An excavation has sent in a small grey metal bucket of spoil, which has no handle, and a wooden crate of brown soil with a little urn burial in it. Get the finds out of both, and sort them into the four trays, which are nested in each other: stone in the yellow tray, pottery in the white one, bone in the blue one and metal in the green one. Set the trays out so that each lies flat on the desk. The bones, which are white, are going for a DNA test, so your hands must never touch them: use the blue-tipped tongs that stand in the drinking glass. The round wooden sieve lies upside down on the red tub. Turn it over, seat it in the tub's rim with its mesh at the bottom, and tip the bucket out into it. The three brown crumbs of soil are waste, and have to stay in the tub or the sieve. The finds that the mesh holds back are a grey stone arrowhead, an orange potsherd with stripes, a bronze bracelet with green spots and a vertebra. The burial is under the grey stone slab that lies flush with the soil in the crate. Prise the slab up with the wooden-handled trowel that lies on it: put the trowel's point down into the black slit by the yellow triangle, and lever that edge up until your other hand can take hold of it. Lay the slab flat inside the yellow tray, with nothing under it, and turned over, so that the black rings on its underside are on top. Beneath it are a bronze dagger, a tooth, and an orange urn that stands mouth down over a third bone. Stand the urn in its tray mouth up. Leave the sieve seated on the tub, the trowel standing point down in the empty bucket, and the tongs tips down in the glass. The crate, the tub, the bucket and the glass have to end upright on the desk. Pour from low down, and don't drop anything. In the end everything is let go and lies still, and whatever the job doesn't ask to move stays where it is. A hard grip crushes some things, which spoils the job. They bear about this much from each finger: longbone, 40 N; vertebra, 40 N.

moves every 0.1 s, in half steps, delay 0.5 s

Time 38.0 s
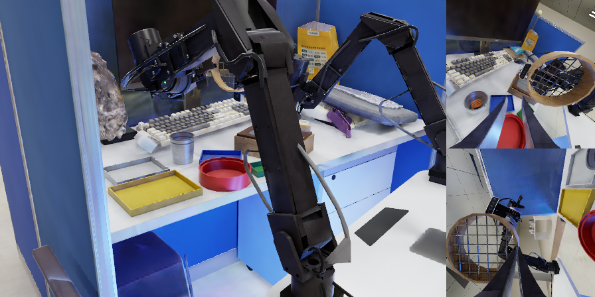C520 R507557502422488438498599484004 L487551501545522587584457468026

hold
hold
hold
hold
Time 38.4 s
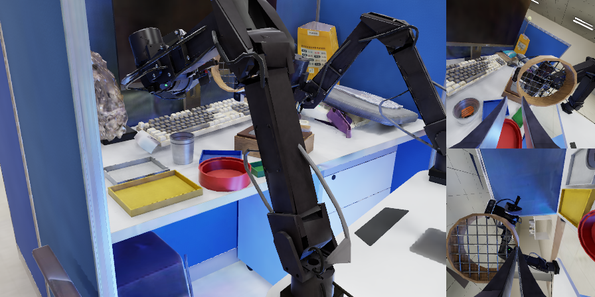C520 R507557502422488438498599484004 L489548501549516586581457461026

hold
L510504515
L520504528499502498500
L523504533
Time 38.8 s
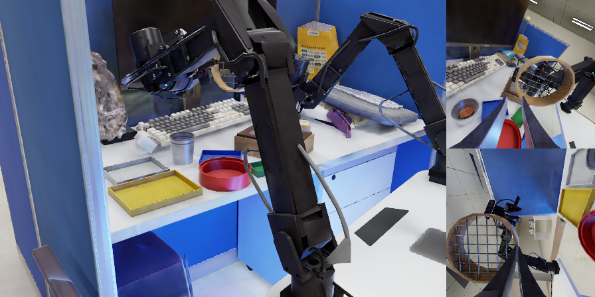C520 R507557502422488438498599484004 L490548501550515585581457460026

L511504522
L503504519
L504504521
L506506521
L507504519
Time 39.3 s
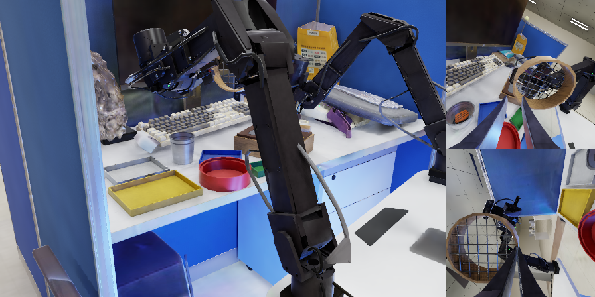C520 R507557502422488438498599484004 L492548503552515584579456458026

L504504518
L505504520
L505504520
L502504513498498501475
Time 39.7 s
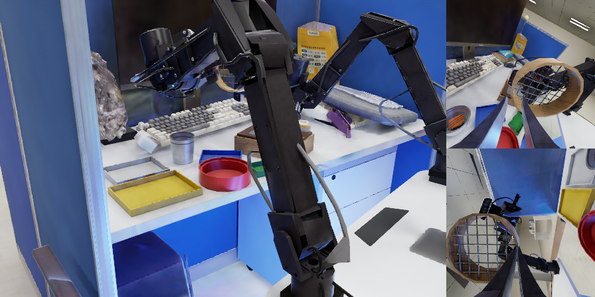C520 R507557502422488438498599484004 L494548506552515584579455458026

L497502508498498501475
L496504506498498501488
L502502504
L502502504
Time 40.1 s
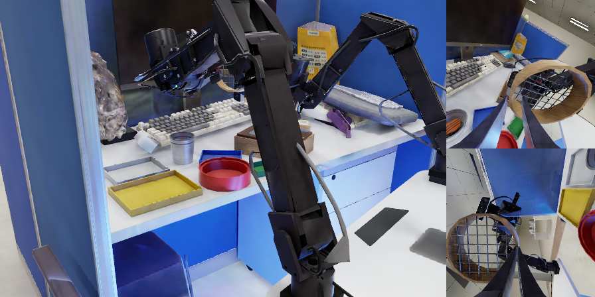C520 R507557502422488438498599484004 L496549509552515584579455458026

L504502503
hold
hold
hold
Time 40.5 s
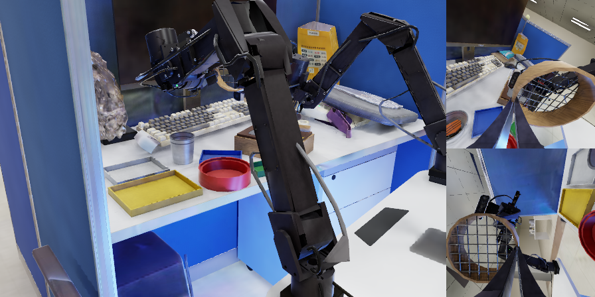C520 R507557502422488438497599484004 L496549510551515584580456459004

hold
R500502500500500500514
R500502500500500500510
R500502500500500500506
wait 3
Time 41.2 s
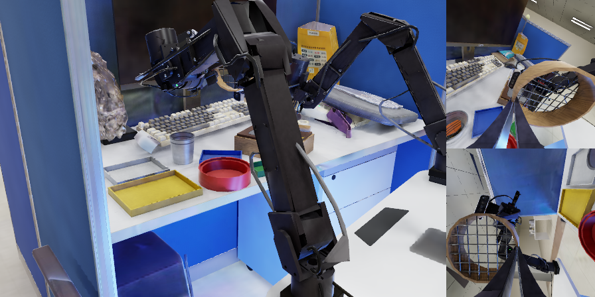C520 R507557502422488438497599484005 L496549510551515584580456459004

R520504513 L496500493
R539506530 L490498485
R556510541513504498500 L483510475489496505497
R562510543524508499500 L480518468480492510497
R553514530536510500500 L478526469472488516497
R542522522539512498500 L477534471469486518497
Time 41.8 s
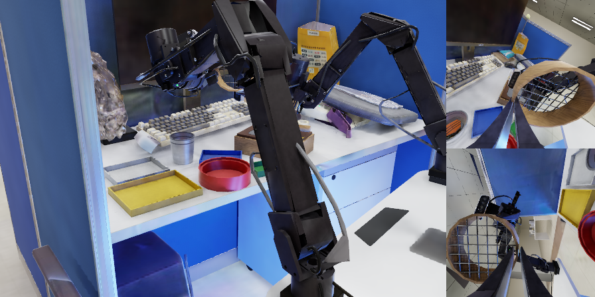C520 R507557503422488439497599484013 L496549510552516584580455459004

R536524518541512497500 L477540471464486518497
R537526520544514498500 L481540471464486518497
R537528520544516498514 L484540472464488518497
R537526520543514497514 L484542472464488518497
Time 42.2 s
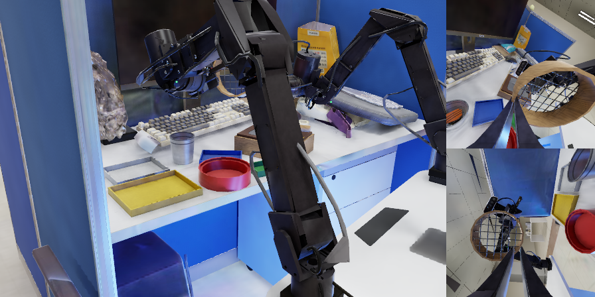C520 R517559510419494441497600493013 L496553507550525583581453465004

R537524520541514497523 L481540471464486518497
R538522519541514497516 L481546471461486517497
R536522518542514499509 L481546471461486517497
R537520520542514499500 L481546471461486517497
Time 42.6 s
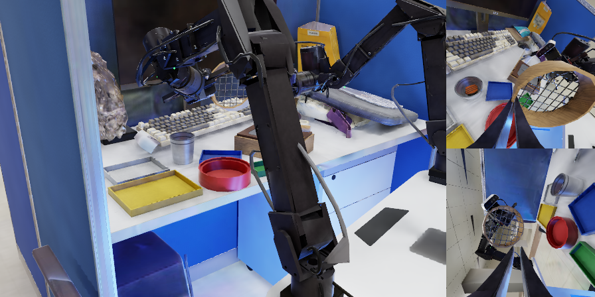C520 R523562513414508449498598519016 L493561502540548578588456482004

R537522520541514497500 L481546471463486516497
R537520520541514497500 L481544471462486514497
R537520520541514497500 L480544470461486515497
R537518520542514499500 L480544470461486515497
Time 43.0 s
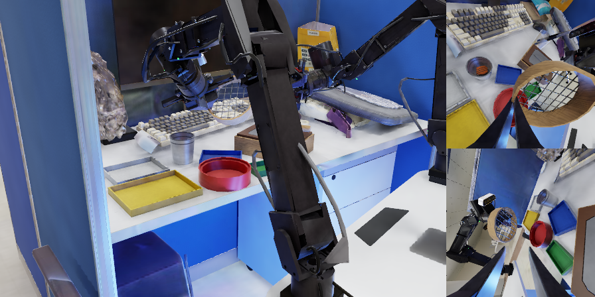C520 R530566516410521462502589545041 L491569497528569567593463499004

R535518521542516499500 L481544467461484515497
R536516522542516499500 L481544467461484515497
R534514523542514499500 L481544467461484515497
R534514523542514499500 L481546467461484515497
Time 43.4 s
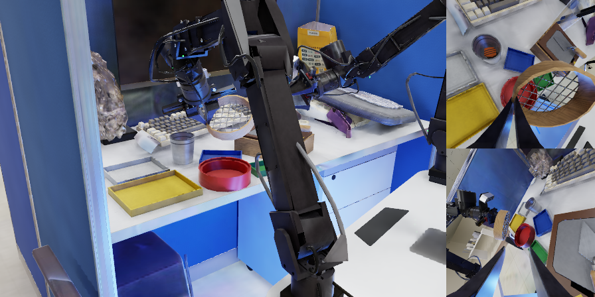C520 R536570520407530477508574567041 L489577493516585550596474512004

R534514523542514499500 L483548470468488512497
R534512523543516501500 L486548476472490507497
R534512523543514501500 L488528484484494504497
R534510523543514501500 L489510487492496502497
